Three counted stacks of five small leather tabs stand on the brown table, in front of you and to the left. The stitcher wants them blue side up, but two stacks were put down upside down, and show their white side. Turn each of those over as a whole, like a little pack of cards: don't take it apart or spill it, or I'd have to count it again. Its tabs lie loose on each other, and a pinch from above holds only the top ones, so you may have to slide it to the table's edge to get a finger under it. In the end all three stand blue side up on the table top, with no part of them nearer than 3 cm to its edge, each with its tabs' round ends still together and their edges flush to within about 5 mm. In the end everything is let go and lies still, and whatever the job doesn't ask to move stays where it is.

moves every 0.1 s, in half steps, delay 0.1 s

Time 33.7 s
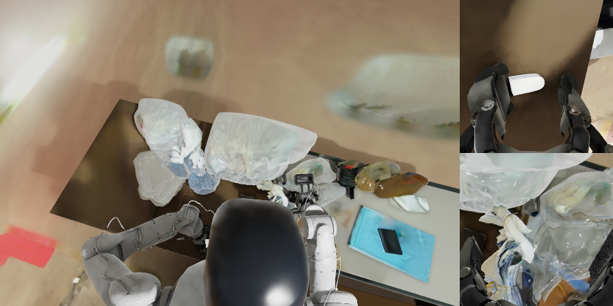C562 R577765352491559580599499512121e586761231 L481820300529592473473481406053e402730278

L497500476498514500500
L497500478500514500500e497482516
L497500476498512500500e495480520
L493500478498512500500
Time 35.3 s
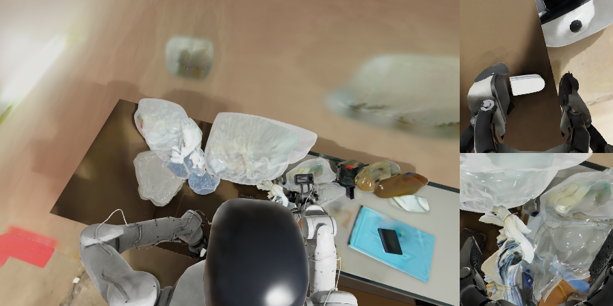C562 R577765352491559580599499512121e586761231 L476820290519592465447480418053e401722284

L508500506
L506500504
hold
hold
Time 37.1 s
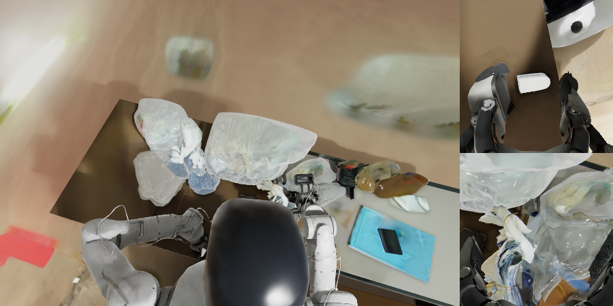C562 R577765352491559580599499512121e586761231 L478819292519592465447480418052e402720287

hold
L498506498
L494510496
L492508496
L494506498e502492508
L496504500e503492510
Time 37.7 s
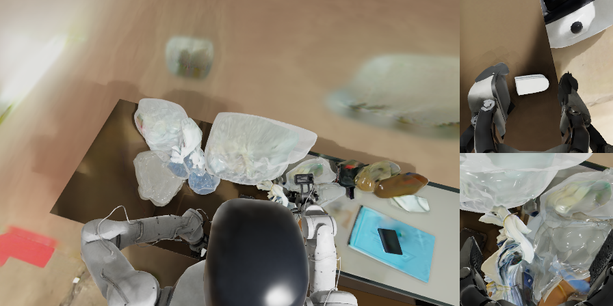C562 R577765352491559580599499512121e586761231 L477820291520591465447480418052e402719287

L496502502
hold
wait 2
L500504500
hold
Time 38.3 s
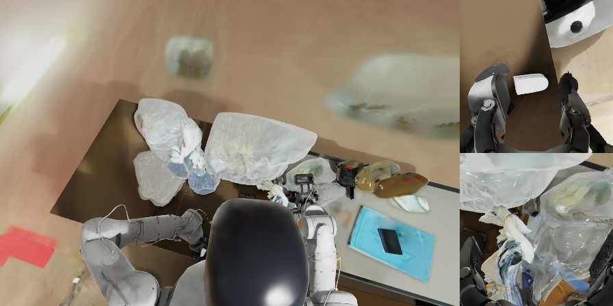C562 R577765352491559580599499512121e586761231 L477820291520592465447480418052e402718288

Le505492510
Le505492510
hold
hold
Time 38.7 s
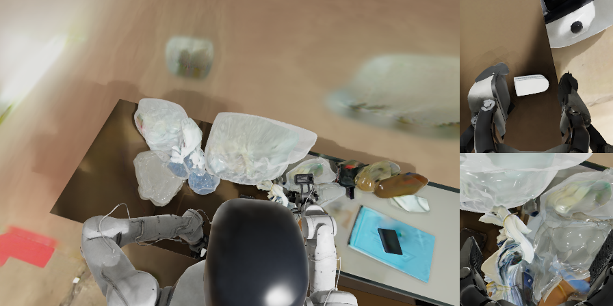C562 R577765352491559580599499512121e586761231 L477820291520592465447480418052e403717289

hold
hold
L500502502
hold
Le505494510
Le505492510
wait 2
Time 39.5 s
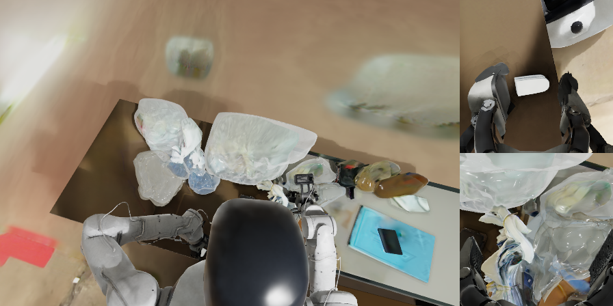C562 R577765352491559580599499512121e586761231 L477820291520592465446480418052e403716291

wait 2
L498504500
L498504500
hold
Le504494508
Le504494508
L498504500
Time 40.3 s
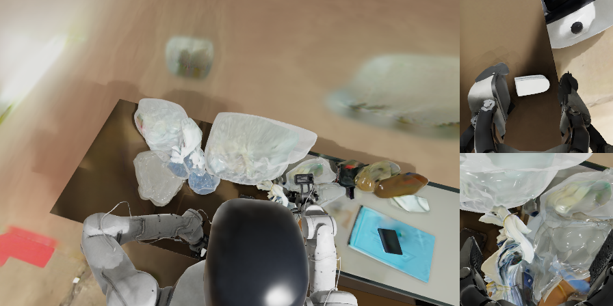C562 R577765352491559580599499512121e586761231 L477820291520591465446480418052e403716291

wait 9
L498502498
L496500496
L494500492
L493500488e500486508
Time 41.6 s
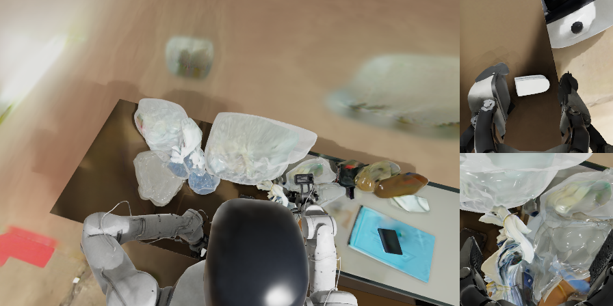C562 R577765352491559580599499512121e586761231 L477820291520592465447480418053e404715292

L491500487498502502500e501484510
L489500483498506502500
L489500481500508500500
L489500477498508500500
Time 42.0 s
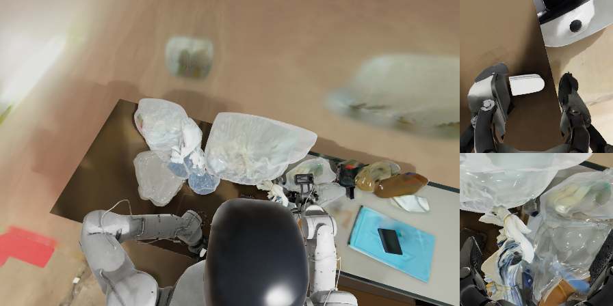C562 R577765352491559580599499512121e586761231 L476820289519592465445481419053e403713293

L489500479498506500500e500488508
L491500483498506500500e503484512
L491500489
L495500490
